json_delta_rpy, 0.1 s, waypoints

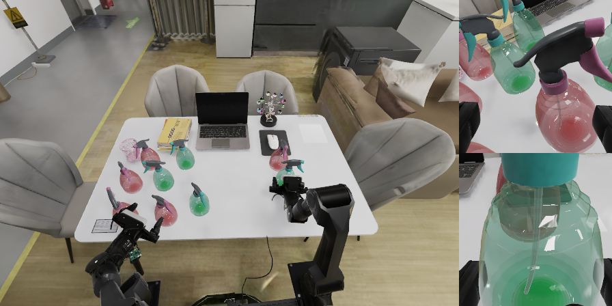R 411 -278 56, 93 -7 -36, -8 -100 -1, 81. L 234 276 150, 89 -25 -38, -39 -85 -35, 89. Camera -115 0 864, 66 -3 -75, -5 -100 0

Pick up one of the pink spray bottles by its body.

{"right": {"position": {"x": 2.9, "y": 0.9, "z": -1.1}, "rotation": {"roll": -0.8, "pitch": -0.7, "yaw": 1.1}, "grip": 0.73}, "left": {"position": {"x": -0.1, "y": -4.5, "z": -15.1}, "rotation": {"roll": -10.4, "pitch": 3.2, "yaw": 1.7}, "grip": 1.00}}
